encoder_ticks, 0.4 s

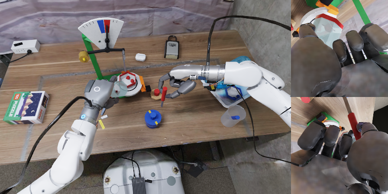R joints -47 -67 -17 -104 11 31 41, 429 -121 221, -30 55 -78, -88 -48 0, 12, tips -40 -154 232, -40 -175 234, -14 -136 142, 7 -136 145, 23 -141 130. L joints 58 52 41 -139 67 39 -14, 494 73 185, 51 -18 -84, 85 2 52, 59, tips -43 130 233, -43 205 234, -12 139 144, 10 141 147, 28 145 133. Camera 98 -4 788, 50 -7 -86, -13 -99 0
1513,1291,1853,862,2178,2399,2513,12,-40,-154,232,-40,-175,234,-14,-136,142,7,-136,145,23,-141,130,2708,2640,2512,464,2806,2492,1890,59,-43,130,233,-43,205,234,-12,139,144,10,141,147,28,145,133

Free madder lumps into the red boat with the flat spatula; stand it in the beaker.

1513,1291,1853,862,2178,2399,2513,0,-40,-154,232,-40,-175,233,-14,-136,142,7,-136,145,23,-142,130,2855,2679,2437,423,2633,2484,2028,16,-43,130,233,-43,205,234,-12,139,144,10,141,147,28,145,133
